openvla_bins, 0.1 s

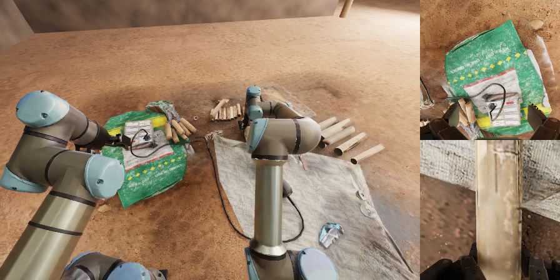R 249 -54 1242, 4 68 73, -100 7 -2, 52. L -338 25 665, -2 28 96, -100 5 -4, 87. Camera 906, -4 -69 -73

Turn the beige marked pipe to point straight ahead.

128 129 128 128 128 128 34 128 128 128 128 128 128 255
